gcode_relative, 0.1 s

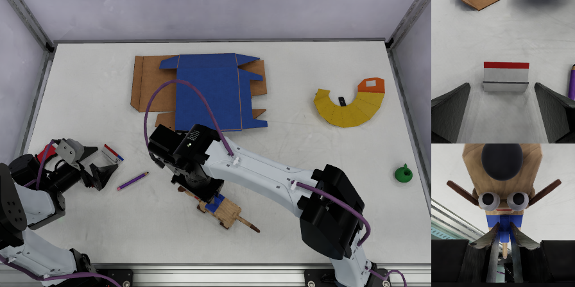R 193 18 99, 2 4 -100, 82 -57 -1, 12. L 322 316 36, 75 -62 -23, -63 -78 2, 82. Camera -25 -3 869, 42 1 -91, 0 -100 -1

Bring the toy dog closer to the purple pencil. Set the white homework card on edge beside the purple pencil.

T1 G91 G1 X0.0 Y0.0 Z0.0 A0.0 B0.0 C0.0 S0.0
T2 G91 G1 X0.0 Y0.3 Z3.8 A-0.1 B1.6 C1.5 S82.0
